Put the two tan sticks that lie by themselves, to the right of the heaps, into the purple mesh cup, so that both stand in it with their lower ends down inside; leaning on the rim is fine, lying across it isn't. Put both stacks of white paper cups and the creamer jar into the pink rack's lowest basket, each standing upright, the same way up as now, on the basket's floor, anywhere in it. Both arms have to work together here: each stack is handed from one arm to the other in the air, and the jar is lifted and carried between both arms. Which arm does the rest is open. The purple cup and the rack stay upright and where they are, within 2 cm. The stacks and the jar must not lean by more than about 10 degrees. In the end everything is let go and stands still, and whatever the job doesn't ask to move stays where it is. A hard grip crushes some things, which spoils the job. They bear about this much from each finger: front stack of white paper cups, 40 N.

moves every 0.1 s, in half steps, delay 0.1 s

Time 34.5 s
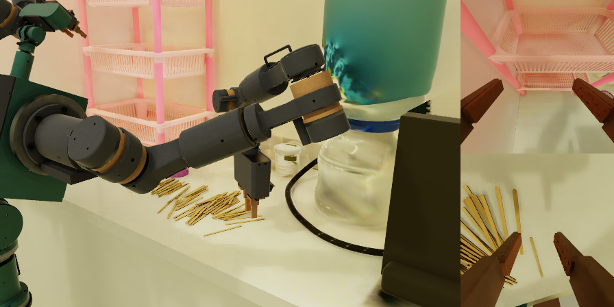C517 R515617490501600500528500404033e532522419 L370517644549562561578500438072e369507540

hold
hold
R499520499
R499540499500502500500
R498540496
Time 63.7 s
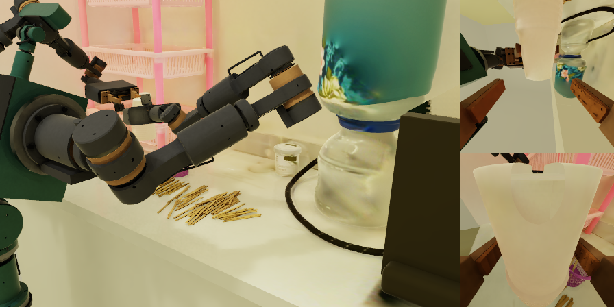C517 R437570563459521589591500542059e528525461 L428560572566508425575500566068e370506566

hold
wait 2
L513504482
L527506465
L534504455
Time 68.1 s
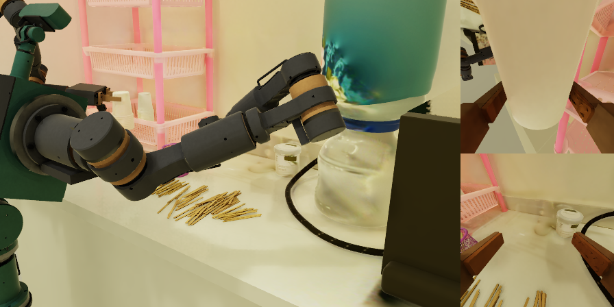C517 R518586556535537586592503461072e534526438 L414562597599509509490501600053e360494546

R615542535493532499500 L423494598501440499500
R585546541496522499500 L419494602501440499500
R556546546499510499500e500530547 L415494604500442500500
R534538537e504530531 L434494610500448500500
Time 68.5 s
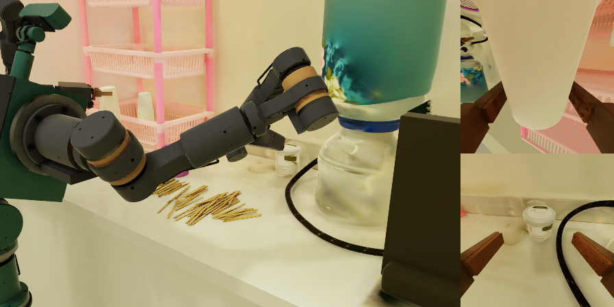C517 R538595564550539578584501446072e533526448 L397561619585509552448501585053e356491544

R519526526 L455494616500454500500
R508512512 L500496609500472500500
R502504504 L541498597501486499500
L560502591
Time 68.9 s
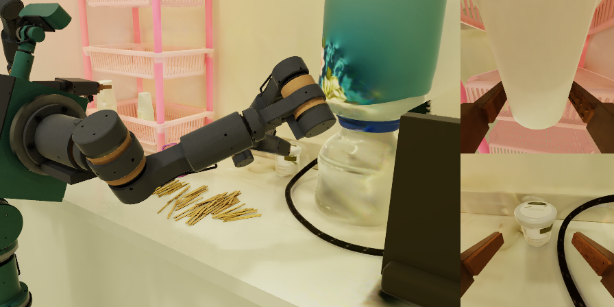C517 R540599568550539577584500446072e533530452 L397560646570508571428500570053e357491550

L568502585
L568506582
L567510581
L561528573
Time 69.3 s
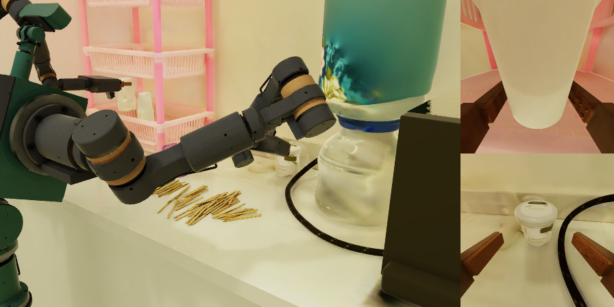C517 R540599568550539577584500446072e533530452 L410560661570508571428500570053e361495560

L552544564
L548558560
L548558558
L548558558
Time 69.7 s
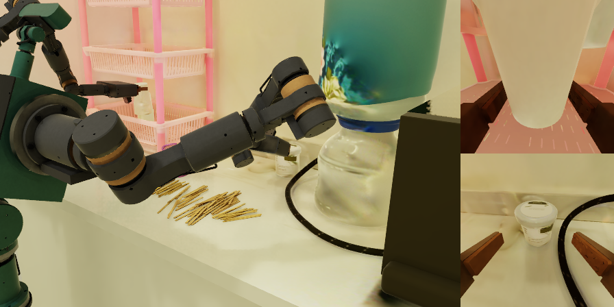C517 R540599568550539577584500446072e533530452 L422571676570508571428500570053e367506574

L548558558
L539552549
L531546540
L521536527
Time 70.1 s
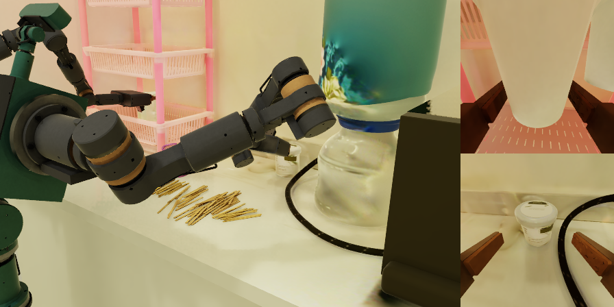C517 R540599568550539577584500446072e533530452 L429580685570508571428500570053e370514583

L513528518
L507514510
L501504501
L500500500
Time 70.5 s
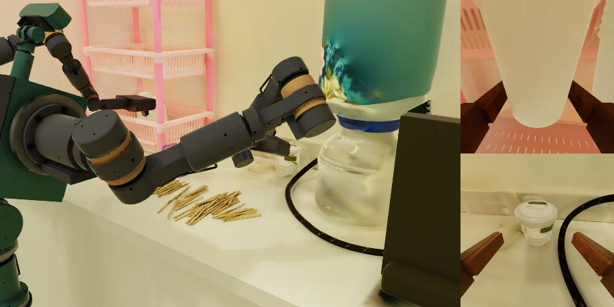C517 R540599568550539577584500446072e533530452 L431583687570508571428500570053e371518586

hold
hold
R508510512 L500500500500500500516
R514522526 L500500500499500501516
R520528535 L484492485500500500509
